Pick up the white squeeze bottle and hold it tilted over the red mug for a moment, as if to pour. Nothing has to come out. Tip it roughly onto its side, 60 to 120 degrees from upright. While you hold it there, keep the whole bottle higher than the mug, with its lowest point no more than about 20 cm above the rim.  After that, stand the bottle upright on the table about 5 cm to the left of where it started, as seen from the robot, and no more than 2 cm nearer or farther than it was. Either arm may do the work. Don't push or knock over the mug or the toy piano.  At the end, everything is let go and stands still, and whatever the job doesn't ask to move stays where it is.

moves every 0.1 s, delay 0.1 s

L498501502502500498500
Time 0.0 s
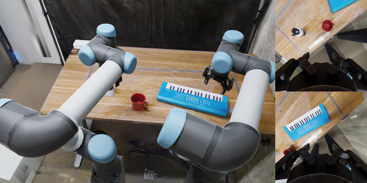C547 R596693435499600498568499427085 L468693447498600499571501430085

L496503504503500497500
L491508509508499493500
L487512512511499490500
L482519517515498486500
L480522521515498485500
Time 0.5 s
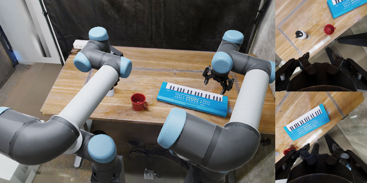C547 R596693435499600498568499427085 L465695451508599510572501430085

L479526524516498485500
L479527525516499485500
L480531525516499485500
L480533526515498485500
L482536527515498485500
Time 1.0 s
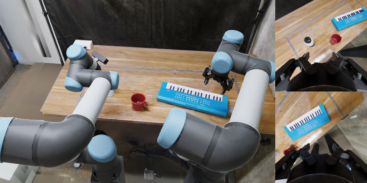C547 R596693435499600498568499427085 L456707464532587538574502433085

L483537528515498485500
L484538528516499485500
L485538528515499485500
L488534523513499486500
L491529519511499488500
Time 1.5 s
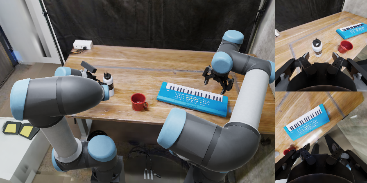C547 R596693435499600498568499427085 L449721476547567557576502435085

L495520512508499492500
L497515507505499495500
L499507502
L499504500
L500502499
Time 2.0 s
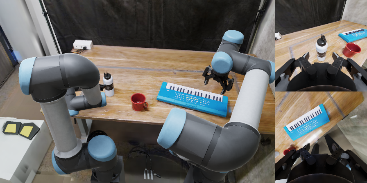C547 R596693435499600498568499427085 L447727481553556564577501436085

L500502499
L500502499
L500501499
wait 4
L504502502
L507504505
L515510513
L520515520
L523520524
L522521524
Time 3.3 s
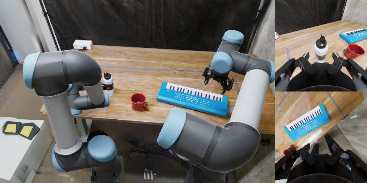C547 R596693435499600498568499427085 L452731486553556564577501436085

L517518520
L514514516
L508508510
L506506506
L503503503500500500460
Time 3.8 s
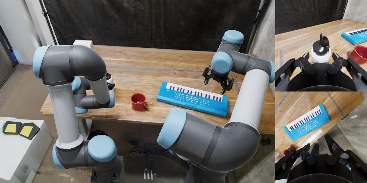C547 R596693435499600498568499427085 L458737494553556564577500436085

L502502502500500500460
L501501502500500500460
L501501501500500500460
L501501501500500500460
L501501500500500500460
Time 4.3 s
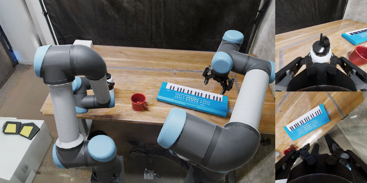C547 R596693435499600498568499427085 L459738494553556564577500436057

L501496500500500500460
L501492500
L502479499
L502470499
L505461497
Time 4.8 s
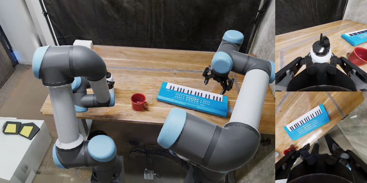C547 R596693435499600498568499427085 L459732494553556564577500436057

L507461494
L512465490500500504490
L515470487500500507490
L519479483501500513490
L521484480502500517490
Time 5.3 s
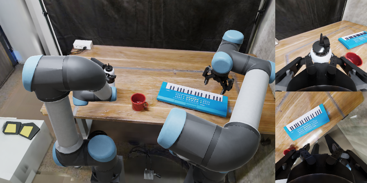C547 R596693435499600498568499427085 L463718490549559564577504436057

L524492477502501523490
L525496476502501527490
L525500475503501530490
L525500476503500532490
L523500477503500532490
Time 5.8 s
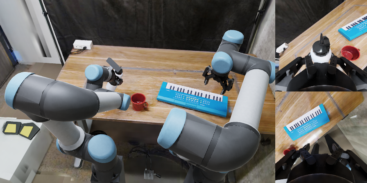C547 R596693435499600498568499427085 L474715481524571566569535437057

L522500478503500532490
L518503480503501532490
L516505483503501532490
L512507487503500532490
L511508489503500531490
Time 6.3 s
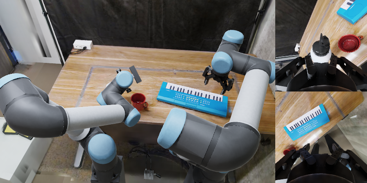C547 R596693435499600498568499427085 L483717471484571569539569439057

L508508492503500531490
L507508494503500531490
L504507497503500529490
L502505499503500525490
L501503500502501517490
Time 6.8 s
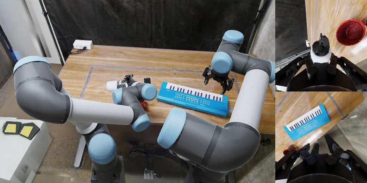C547 R596693435499600498568499427085 L485720469456555571506581442057

L501502500501501511490
L502500500500501505490
hold
L502499501
hold
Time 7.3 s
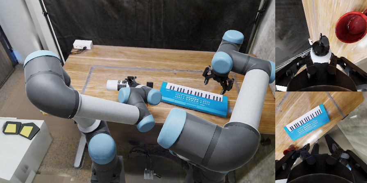C547 R596693435499600498568499427085 L485721469450548572495581442057

hold
hold
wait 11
L500499500500500497490
L500498500500500494490
L498497501499499485490
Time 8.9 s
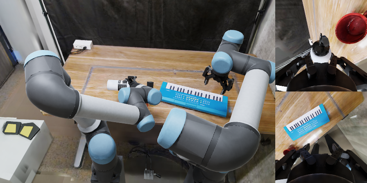C547 R596693435499600498568499427085 L485720469452549572497582443057

L495496502498499479490
L490493504497500472490
L487491506497500469490
L483491509497500467490
L480493511497500467490
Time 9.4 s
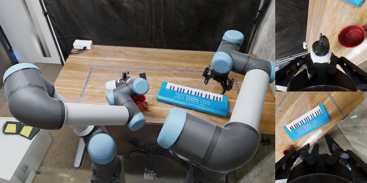C547 R596693435499600498568499427085 L482717472476567570531574440057

L475496513497500467490
L472497515497500467490
L469500518497500467490
L468501519497500467490
L467502520496500467490
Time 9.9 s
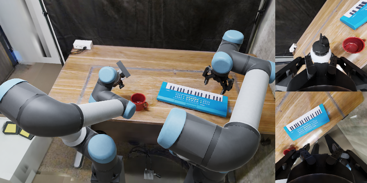C547 R596693435499600498568499427085 L472715478510573568560549437057

L467501520496500467490
L467501521497500469490
L467502520498499471490
L469508519498499477490
L470512518498500481490
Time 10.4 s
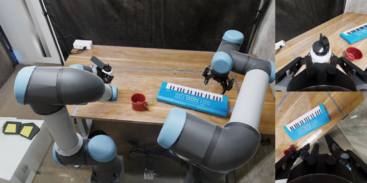C547 R596693435499600498568499427085 L458716487544562565576513436057

L475519515498500488490
L477523513499500492490
L484528509500500497490
L486529508
L492527504
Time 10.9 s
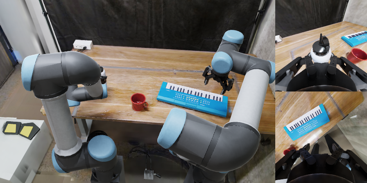C547 R596693435499600498568499427085 L447726494553556564577501436057

L495524502
L498520500
L499519499
L499516498
L500515498
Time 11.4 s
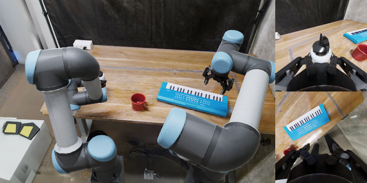C547 R596693435499600498568499427085 L446735495553556564577501436057

L500510498
L500507497
L500503497
L500503497
L500503497
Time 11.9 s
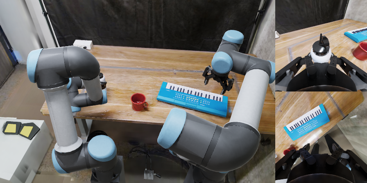C547 R596693435499600498568499427085 L446737495553555564577501436057

L500503497
L500503497
L500503497
L500503498
L500503498
L500502498498499500528
L499502498498499500528
L499502498499499500528
L500502498500500499521
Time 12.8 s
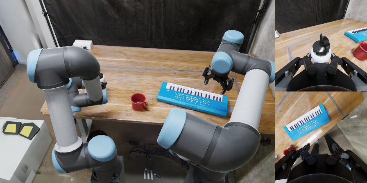C547 R596693435499600498568499427085 L446738495553556564577501436077

L496497494500500499508
L492492489
L482480478
L477472471
L473465467
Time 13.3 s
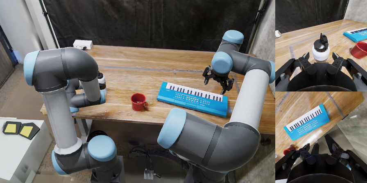C547 R596693435499600498568499427085 L442734490553556564577500436085

L475463469
L482470477
L488478484
L496490493
L498495496
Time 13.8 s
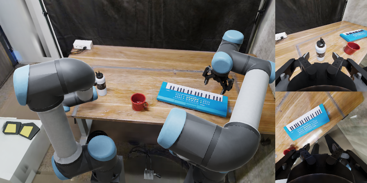C547 R596693435499600498568499427085 L433721480553556564577500436085

hold
hold
hold
hold
hold
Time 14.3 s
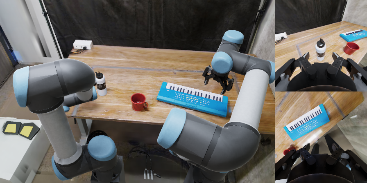C547 R596693435499600498568499427085 L433721480553556564577500436085

hold
hold
hold
hold
hold
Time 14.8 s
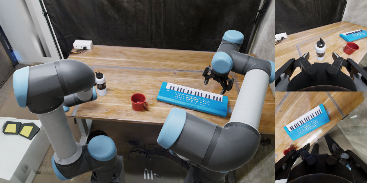C547 R596693435499600498568499427085 L434721479553556564577500436085

hold
hold
hold
hold
hold
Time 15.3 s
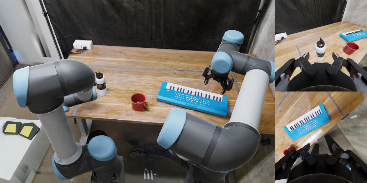C547 R596693435499600498568499427085 L434721479553556564577500436085

done
